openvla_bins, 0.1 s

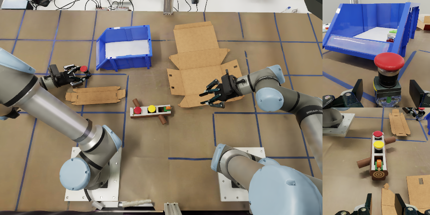R 194 -40 842, -77 27 58, -9 -95 31, 36. L -435 -203 1035, 84 -37 41, 49 82 -27, 69. Camera 959, 1 -31 -95

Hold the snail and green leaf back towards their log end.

128 128 128 128 128 128 103 128 128 126 124 126 124 203
